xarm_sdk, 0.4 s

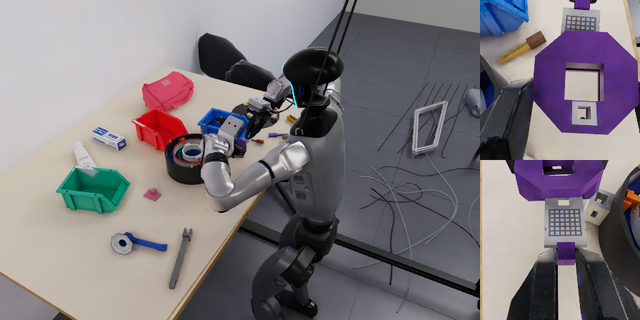R 210 -38 160, 13 79 -60, 99 -7 12, 9. L 212 35 157, 5 -81 -59, -99 2 -11, 52. Camera -285 827 881, 40 -66 -64, -85 -52 0
right.set_servo_cartesian([209.9, -37.6, 159.6, 168.6, -52.0, 95.1])
right.set_gripper_position(95)
left.set_servo_cartesian([211.6, 35.3, 157.2, -169.0, -53.2, -100.1])
left.set_gripper_position(539)

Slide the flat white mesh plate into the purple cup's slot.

right.set_servo_cartesian([210.3, -38.6, 159.9, 168.6, -51.9, 95.1])
right.set_gripper_position(0)
left.set_servo_cartesian([212.7, 37.5, 155.7, -169.5, -53.0, -99.2])
left.set_gripper_position(117)
